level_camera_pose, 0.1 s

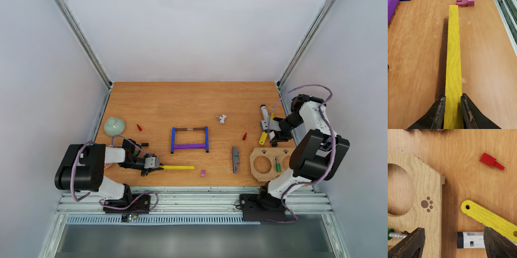R 366 727 385, -29 96 -1, -3 0 100, 54. L -160 832 269, 85 53 1, 0 3 -100, 14. Camera 858, 0 86 51, 100 0 0
R592682346471596499497500600054 L460708317585553501500503400014

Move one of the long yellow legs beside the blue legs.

L461710314586550500500500400000
